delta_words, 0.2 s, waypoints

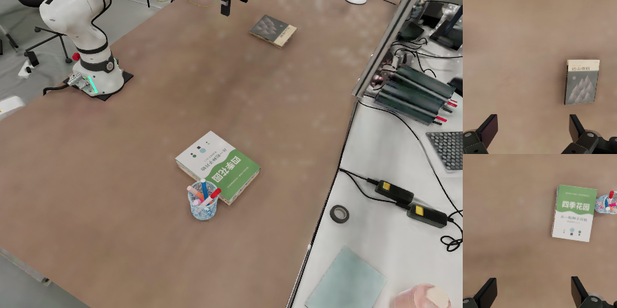R 33 364 717, -3 100 -1, -52 -3 -85, 88. L 468 432 1575, -14 99 -8, -54 -14 -83, 87. Camera 848, 5 81 58, 100 -7 0

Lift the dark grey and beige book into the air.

L left 33 down 76 near 8 tipnear 13 ccw 1 tipleft 7 close 6
